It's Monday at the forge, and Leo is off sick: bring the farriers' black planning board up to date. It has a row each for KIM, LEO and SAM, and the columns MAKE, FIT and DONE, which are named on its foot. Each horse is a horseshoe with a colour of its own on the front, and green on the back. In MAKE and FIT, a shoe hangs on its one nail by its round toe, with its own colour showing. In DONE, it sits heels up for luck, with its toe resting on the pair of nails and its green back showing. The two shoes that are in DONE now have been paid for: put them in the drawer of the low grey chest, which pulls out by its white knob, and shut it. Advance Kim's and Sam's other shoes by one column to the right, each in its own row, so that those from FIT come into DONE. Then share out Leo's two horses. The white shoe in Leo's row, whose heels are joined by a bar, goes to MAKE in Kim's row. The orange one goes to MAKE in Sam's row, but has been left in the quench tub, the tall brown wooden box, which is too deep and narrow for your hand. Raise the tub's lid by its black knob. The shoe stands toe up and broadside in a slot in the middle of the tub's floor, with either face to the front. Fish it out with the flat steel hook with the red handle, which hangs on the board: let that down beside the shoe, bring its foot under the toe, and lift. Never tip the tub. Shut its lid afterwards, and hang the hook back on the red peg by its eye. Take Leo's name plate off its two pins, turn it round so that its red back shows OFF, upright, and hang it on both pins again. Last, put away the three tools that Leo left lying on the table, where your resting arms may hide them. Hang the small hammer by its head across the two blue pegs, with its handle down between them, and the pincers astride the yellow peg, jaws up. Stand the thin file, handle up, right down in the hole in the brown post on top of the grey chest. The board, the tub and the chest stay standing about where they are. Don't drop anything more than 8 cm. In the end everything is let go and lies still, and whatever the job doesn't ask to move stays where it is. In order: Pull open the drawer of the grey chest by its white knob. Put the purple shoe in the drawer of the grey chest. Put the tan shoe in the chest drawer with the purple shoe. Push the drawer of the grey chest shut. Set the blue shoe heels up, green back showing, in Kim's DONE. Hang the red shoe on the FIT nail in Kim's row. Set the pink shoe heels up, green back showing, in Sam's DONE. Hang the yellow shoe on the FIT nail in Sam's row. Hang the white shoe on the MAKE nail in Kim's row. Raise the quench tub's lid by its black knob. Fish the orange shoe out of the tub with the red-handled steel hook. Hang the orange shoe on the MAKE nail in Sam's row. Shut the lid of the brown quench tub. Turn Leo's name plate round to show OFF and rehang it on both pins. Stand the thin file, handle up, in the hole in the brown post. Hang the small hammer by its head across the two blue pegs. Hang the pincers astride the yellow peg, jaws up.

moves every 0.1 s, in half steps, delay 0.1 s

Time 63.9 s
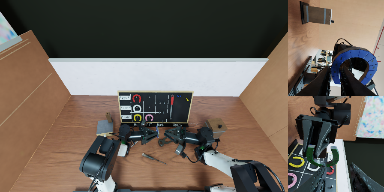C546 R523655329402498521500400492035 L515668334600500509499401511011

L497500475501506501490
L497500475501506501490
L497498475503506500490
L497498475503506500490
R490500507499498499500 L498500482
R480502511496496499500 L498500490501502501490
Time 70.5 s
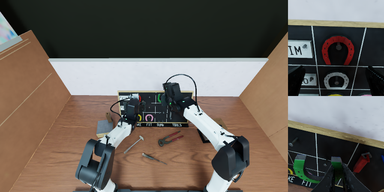C546 R531645388490558581598490520012 L481659390502535594600499498083

R520540534500526500490 L509494503
R510526524500514497490 L510498501
R507514515501508496490 L508500500
R506510511500504494490 L508500500
R506508511500504494490 L508502500
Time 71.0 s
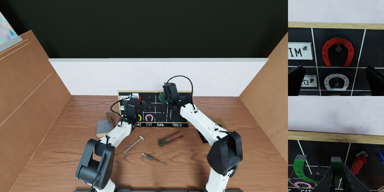C546 R534649392502558581600494502012 L481658390502534594600500498083

R506508511500502494490 L508502500
R504508510500502494490 L508502500
R503508511500502494490 L508502500
R503508511500502494490 L508502500
R503508511500502494490 L506502500
R503508511500502494490 L504502501
R503508511500502494490 L504502501
R503506508 L504502501
R503500506 L504502499
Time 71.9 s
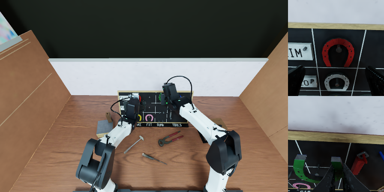C546 R534650393503559581600493501012 L481658390501535594600500499083

R503494503 L504502499
R500494503 L504502499
R500494503 L504502499
R500494503 L504502499
R500496503 L504502499
R500496503 L504502499
L504502499
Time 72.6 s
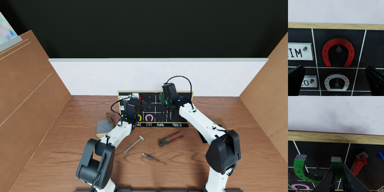C546 R535651393504559581600493500012 L481658390501535594600500499083

L504502499
hold
hold
hold
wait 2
R500512508500500497490
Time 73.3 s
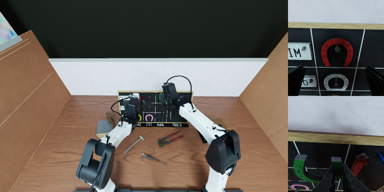C546 R535650394504558581600492501012 L482658390502535594600500498083

R499524518501500496490
R499538527501500493490
R500548528498500490490
R503548517497500492490
R503544508496500493490
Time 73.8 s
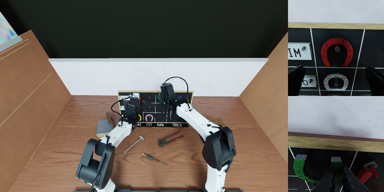C546 R533655399505556583599489501012 L482658390502535594600500498083

R506528500
R508528494494502497490
R507528493494502497490
R507528493494500497490
R507530493493500499490
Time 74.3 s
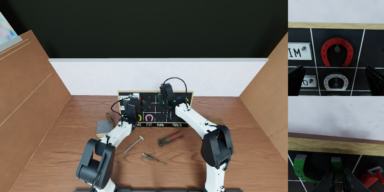C546 R533656400506555584599488501012 L482658390502535594600500498083

R507530490491500497490
R507532490491500497490
R507530490491500497490
R507532490491500497490
R507532490491500497490
R507532490491500497490
R507532490491500497490
R507532490491500497490
R507526493493500499490
R504516496
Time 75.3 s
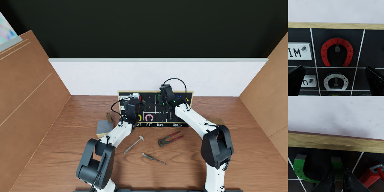C546 R533658400506556583599487501012 L482658390502535594600500498083

R503508497
R500508497
R500508497
R500506497
R500508497
R500508497
R500508497
R500506497
R500508497
R500506497
R500506497
R500506497
R500504497
hold
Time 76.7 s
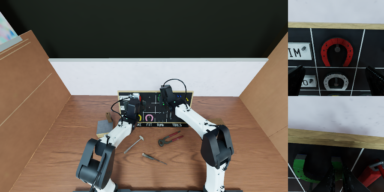C546 R534659399507557582599487501012 L482658390502535594600500498083

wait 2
R499502499499500501517 L500504511
R499500499499500501517 L503506523
R487480476501496504513 L505508535
R476460456504492507500 L506496545506502500500
R494458438504490504500 L505488544507502499500
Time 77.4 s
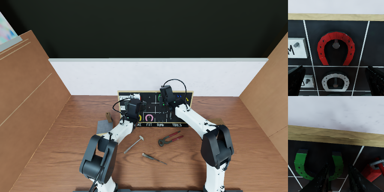C546 R534661398507558581599486501027 L482663393501538593600501498083

R511446426506488503500 L505484538508502497500
R530454423511468497500 L502480533508502497500
R545470426514448491500 L499480530507502499500
R549486413518430481500 L496478524507502499500
R543490402524420476500 L495476517507502499500
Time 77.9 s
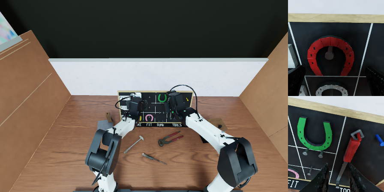C546 R542658384496555583598485514027 L484665398501537593600501498083

R519492387532414470506 L493476513507502499500
R503492380539412469506 L493476513507502499500
R490500376545416466500 L493476513507502499500
R486506377546422464500 L493476513507502499500
R478510391544432467500 L493476513507502499500
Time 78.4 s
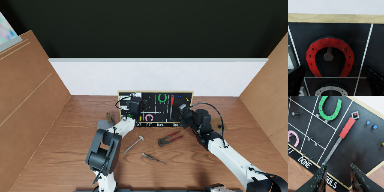C546 R553660363467540586580463548033 L484665398501537593600501498083

R475508405539442471500 L493482510
R475504428532454478500 L497490506
R478502442527464484500 L500494503
R483496463518474490500 L500496503
R484492476511482494500 L500496503
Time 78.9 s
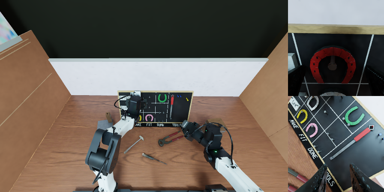C546 R552663348449529581558442557033 L483662400502535594600500498083

R487488487508488497500
R490490490507492499500
R491492492506494500500
R491492492506494500500
R491490492504494501500
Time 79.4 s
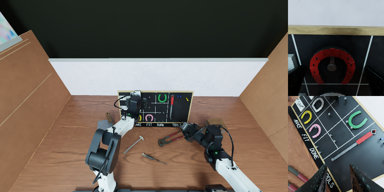C546 R551663347447529580554440558033 L484662400502535594600500498083

R493490493504494501500
R493490493504494501500
R493490493503496500500
R493490493
R493490493504496501500
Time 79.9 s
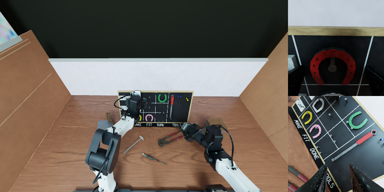C546 R551663347446528579554440559033 L483662400502535594600500497083

R494490494506496500500
R494490494506496500500
R493492493
R493492493
R493492493
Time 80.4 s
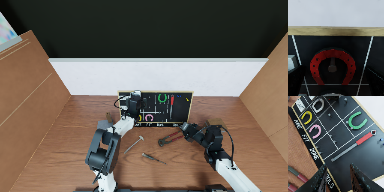C546 R551663347446528579554439558033 L483662400502535594600500497083

R494490494
R494492494
R493490493
R493490493
R493492493
R494492494
R494492494
R493492493
R493492493 L500500500500500500460
R493492493 L500500500500500500460
R494492494 L500500500500500500460
R494490494 L501500499500500500460
R494492494 L501500499500500500460
